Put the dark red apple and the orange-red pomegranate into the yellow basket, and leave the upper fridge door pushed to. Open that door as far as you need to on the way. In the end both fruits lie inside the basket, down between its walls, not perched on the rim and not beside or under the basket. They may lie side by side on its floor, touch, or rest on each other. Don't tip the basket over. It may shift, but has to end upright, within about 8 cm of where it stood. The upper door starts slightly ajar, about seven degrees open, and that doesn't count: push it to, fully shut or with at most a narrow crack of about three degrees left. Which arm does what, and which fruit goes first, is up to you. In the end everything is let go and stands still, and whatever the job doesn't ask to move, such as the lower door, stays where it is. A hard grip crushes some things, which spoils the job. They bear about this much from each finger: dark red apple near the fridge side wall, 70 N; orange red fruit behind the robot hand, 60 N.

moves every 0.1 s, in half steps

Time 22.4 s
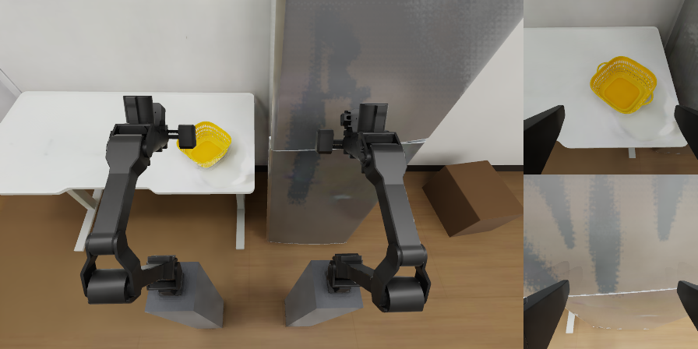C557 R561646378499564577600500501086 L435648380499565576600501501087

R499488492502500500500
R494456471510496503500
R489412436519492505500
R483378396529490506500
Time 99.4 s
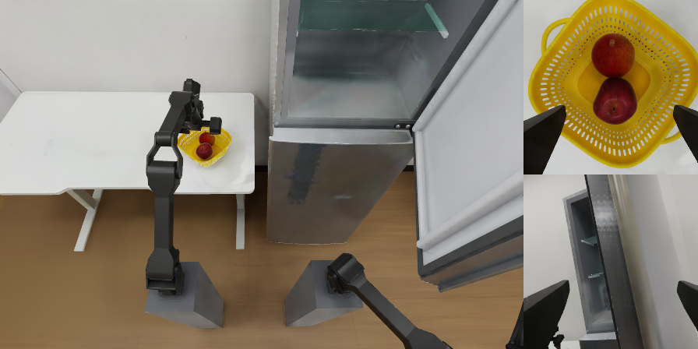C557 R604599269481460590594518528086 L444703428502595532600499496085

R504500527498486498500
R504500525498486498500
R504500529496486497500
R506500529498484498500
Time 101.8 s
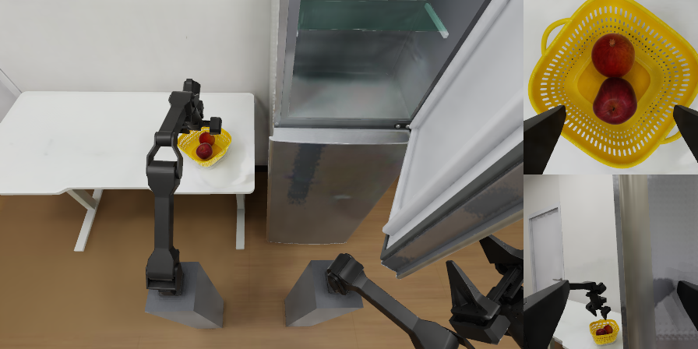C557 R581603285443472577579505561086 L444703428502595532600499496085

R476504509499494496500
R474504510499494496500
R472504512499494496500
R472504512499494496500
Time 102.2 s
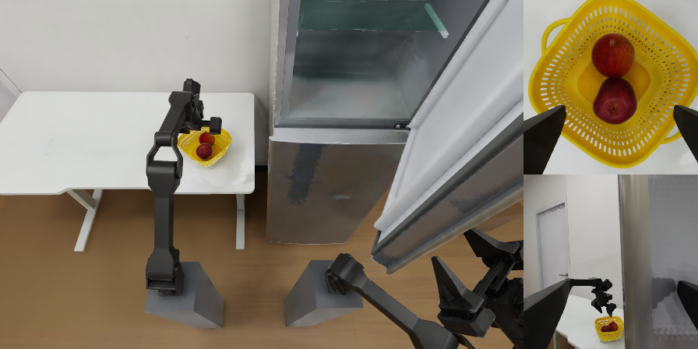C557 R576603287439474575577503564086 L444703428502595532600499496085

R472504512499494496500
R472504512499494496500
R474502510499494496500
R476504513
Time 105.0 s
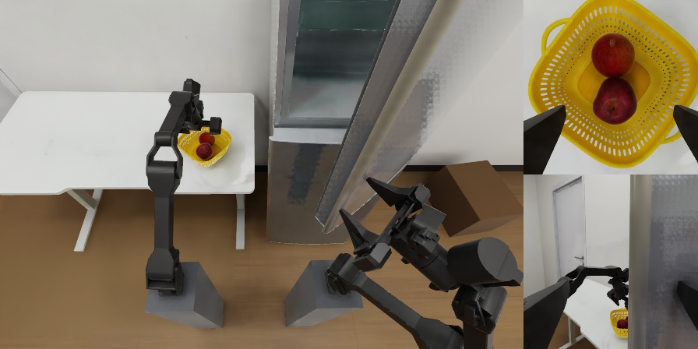C557 R544607310428486568569500573086 L444703428502595532600499496085

R478504523498500498500
R478502523496502497500
R478502523
R480504523496502497500
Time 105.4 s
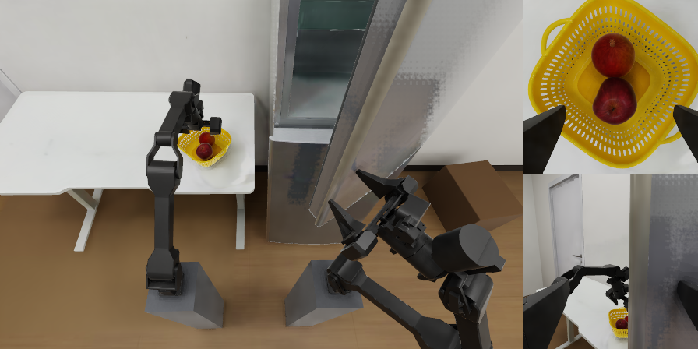C557 R539607314428488569569500572086 L444703428502595532600499496085

R485502516
R485502516
R483502520498502498500
R482504526496504497500
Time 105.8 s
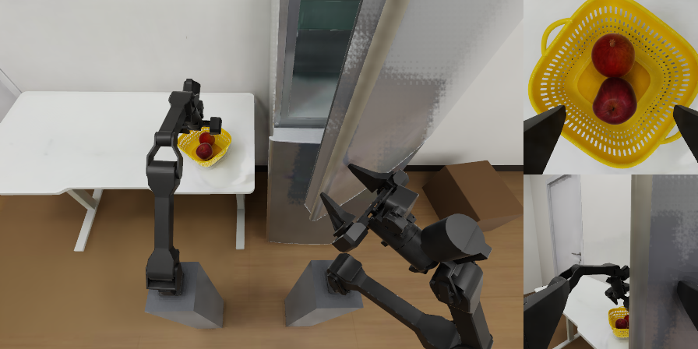C557 R536607318429490570570500571086 L444703428502595532600499496085

R482502526
R480502523498502498500
R480504525499504496500
R480504525
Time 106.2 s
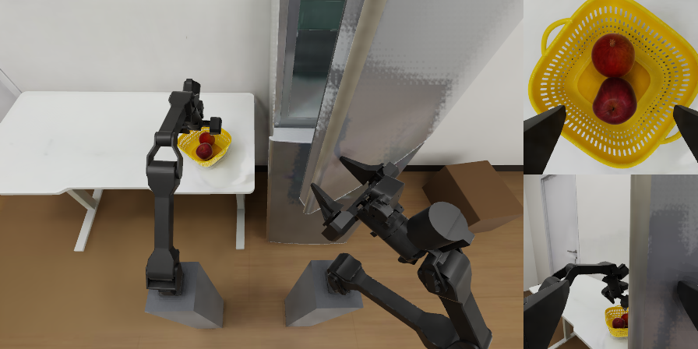C557 R533608323431491571572500570086 L444703428502595532600499496085

R485502518498502498500
R487502518496502497500
R487500522496504497500
R484502526498504500500
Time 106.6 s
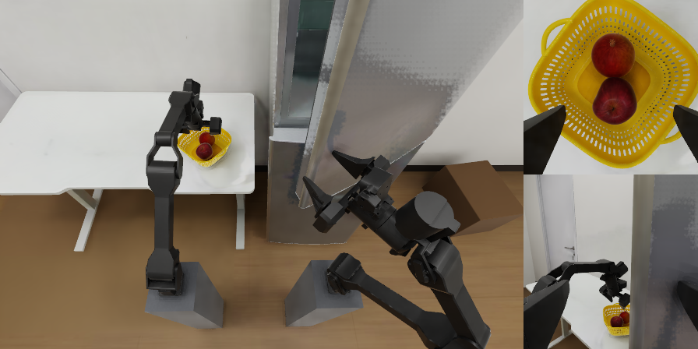C557 R530608327431494573573500569086 L444703428502595532600499496085

R484502526498506500500
R484502526498506498500
R484502526498506498500
R484500526498504498500
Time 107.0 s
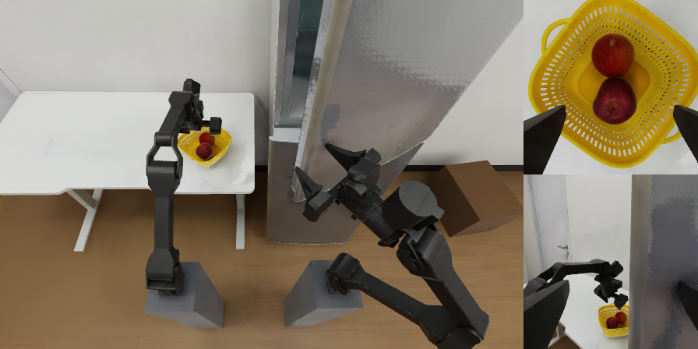C557 R526609332434496575575500566086 L444703428502595532600499496085

R485502520
R489502523498504498500
R486502524498506498500
R486502526496508497500
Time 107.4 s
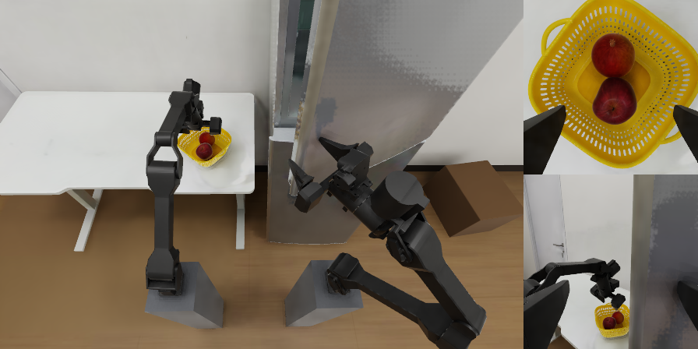C557 R524609336436497577577500564086 L444703428502595532600499496085

R486504526496506497500
R486500526498506500500
R486500528498506500500
R486502528498506498500
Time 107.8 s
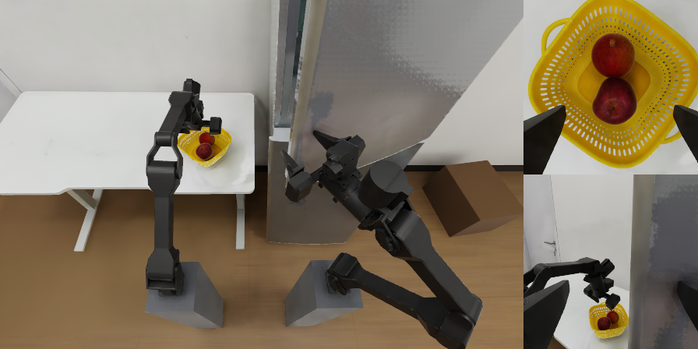C557 R521609342440500580580500560086 L444703428502595532600499496085

R488502525498506498500
R488504525498508498500
R488502526498508498500
R490500529498508498500
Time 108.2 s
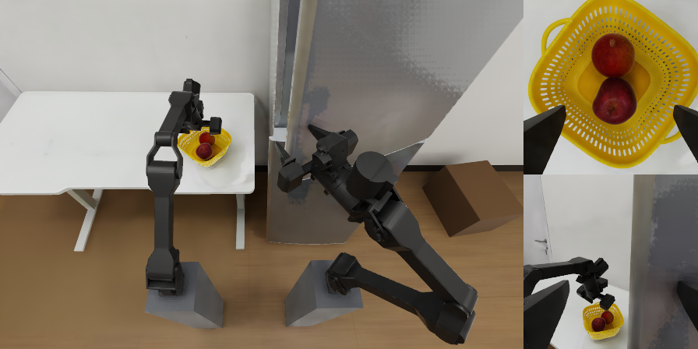C557 R518610348444502583583499556086 L444703428502595532600499496085

R488502528498508498500
R488500526498508498500
R488504528496508497500
R488502528498508498500
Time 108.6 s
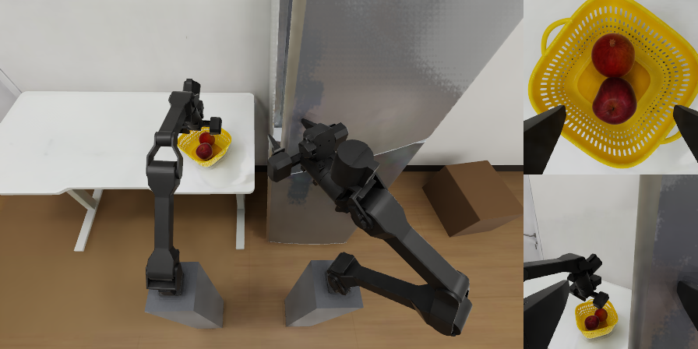C557 R515612354448506585586498552086 L444703428502595532600499496085

R490500527498508500500
R490502529498508498500
R490500529498508498500
R492502529498508498500
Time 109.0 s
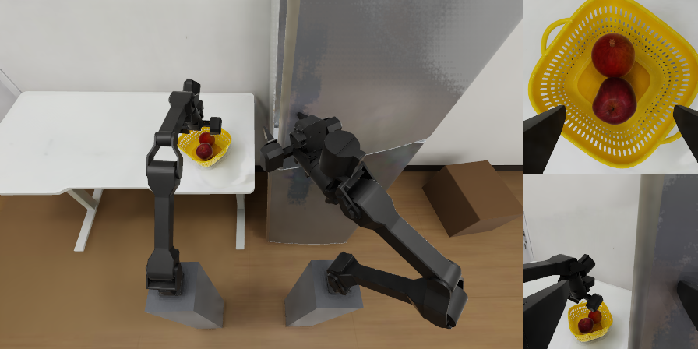C557 R513612360453507588588498547086 L444703428502595532600499496085

R492504529498510498500
R492502529498510498500
R492502529498510498500
R492502529498508498500
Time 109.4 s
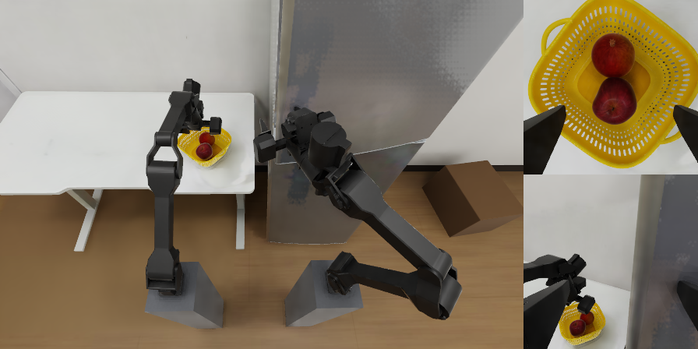C557 R511612365459509591591496541086 L444703428502595532600499496085

R490502529498508498500
R495502519498506498500
R497502518498504498500
R494500523498504498500
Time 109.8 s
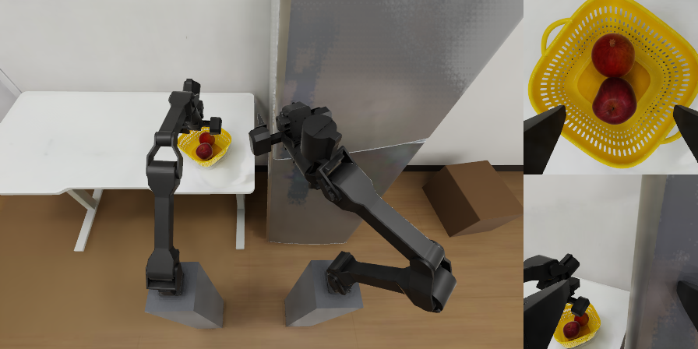C557 R510613370463510592592495538086 L444703428502595532600499496085

R494502529498506498500
R493502531498506498500
R493502531
R496502530498504498500
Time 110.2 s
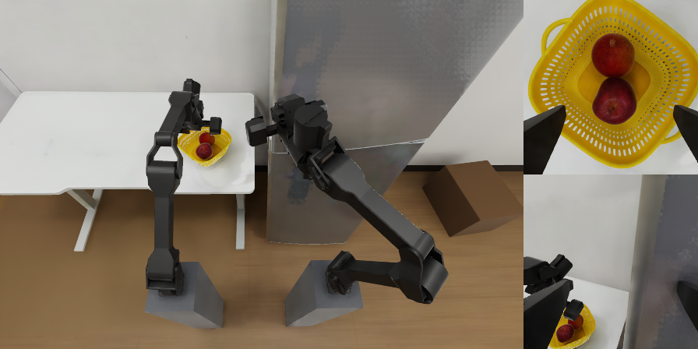C557 R509613376466512593594495534086 L444703428502595532600499496085

R496502530498506498500
R494500525498506498500
R495502521
R497502522498502500500
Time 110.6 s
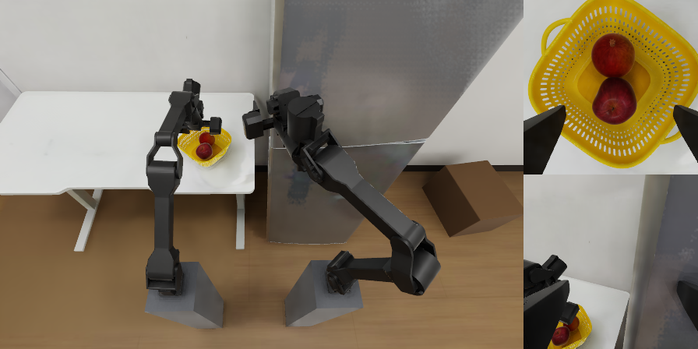C557 R508614381469513594595494532086 L444703428502595532600499496085

R499502520498504500500
R497500518
R498502516498502498500
R498504516
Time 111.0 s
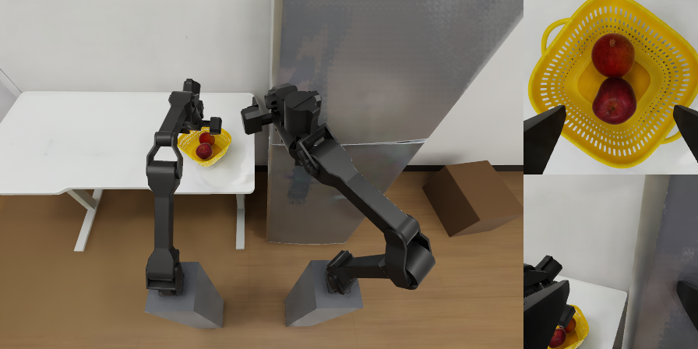C557 R507614384471515595595494530086 L444703428502595532600499496085

R498500514498502500500
R498502514
R498502512500502498500
R499502510
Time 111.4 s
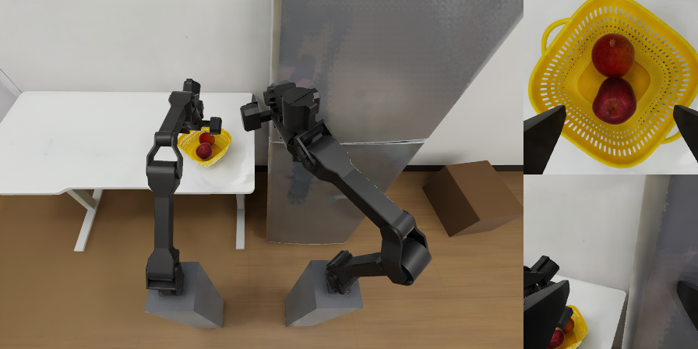C557 R507615387472515595595493529086 L444703428502595532600499496085

R500500510500502500500
R499502510
R499500508498502500500
R499502510
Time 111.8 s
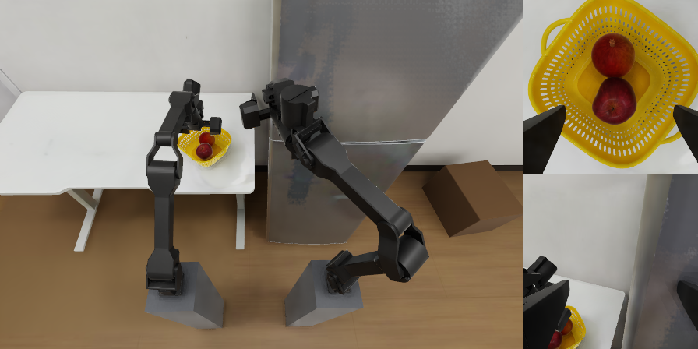C557 R507615388473516595596493529086 L444703428502595532600499496085

R499500510
R499500510500502500500
R501500508
R499500508498502498500
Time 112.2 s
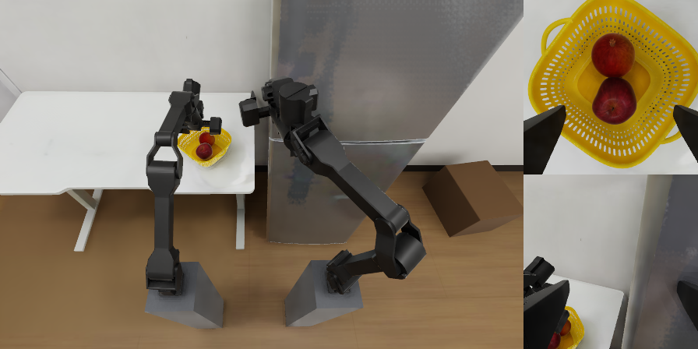C557 R507615390474516595596493528086 L444703428502595532600499496085

R499500510
R497500506
hold
hold
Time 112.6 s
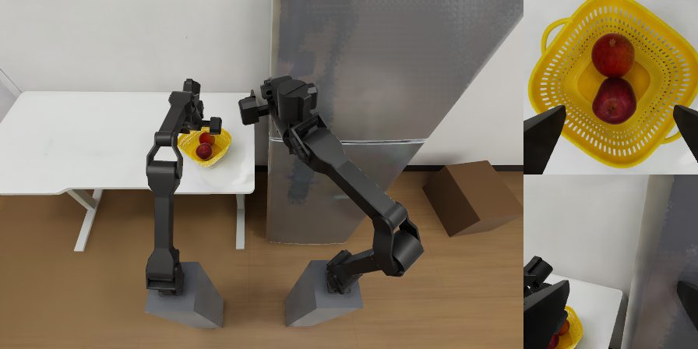C557 R507615391475517595596492527086 L444703428502595532600499496085

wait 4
R504500476500498500500
R508500434500490500500
R510502423500488500500
R507502455500494500500
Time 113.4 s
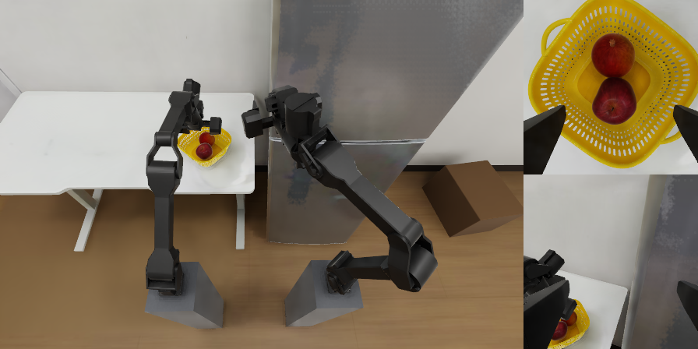C557 R508615381470517594594492532086 L444703428502595532600499496085

R502502488
hold
hold
hold
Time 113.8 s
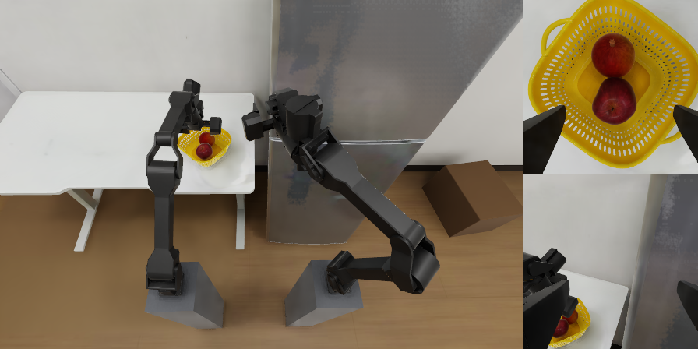C557 R508615380469517594594492532086 L444703428502595532600499496085

hold
hold
hold
hold
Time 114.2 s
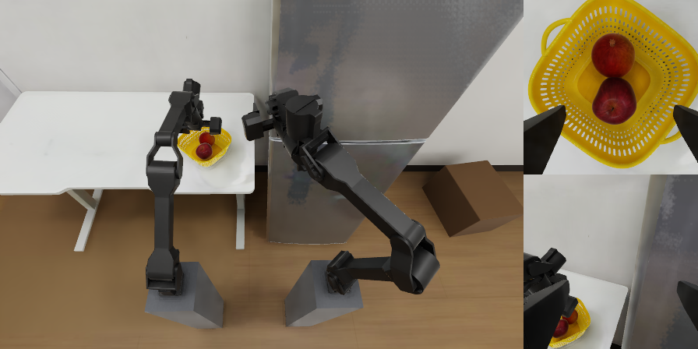C557 R508615380470517594594492532086 L444703428502595532600499496085

hold
hold
hold
hold
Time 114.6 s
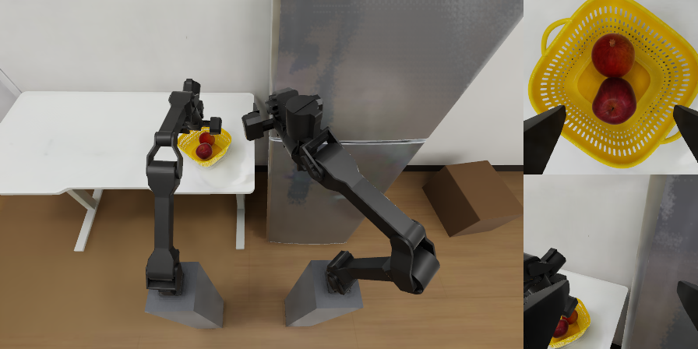C557 R508615380470517594594492532086 L444703428502595532600499496085

hold
hold
hold
